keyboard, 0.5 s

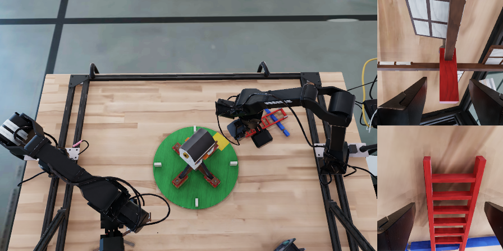R 239 1004 452, 30 94 16, -43 -1 90, 67. L -237 933 66, -18 89 -42, 21 -38 -90, 39. Camera 1022, 0 91 41, 100 1 0

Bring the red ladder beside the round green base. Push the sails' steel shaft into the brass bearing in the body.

R> x67 L> x39
